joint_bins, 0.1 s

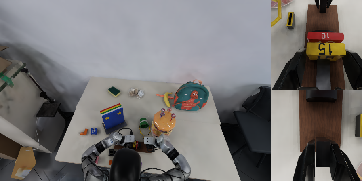R joints -47 -64 39 -13 13 36 67, 254 -134 31, 1 42 -91, 100 -1 0, 14. L joints -52 39 -43 -8 -22 37 -51, 255 -25 36, -1 -76 -65, -100 1 1, 49. Camera -78 -38 1030, 64 3 -77, 8 -100 3

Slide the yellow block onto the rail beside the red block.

128 128 128 128 128 128 128 0 128 128 128 128 128 129 128 190
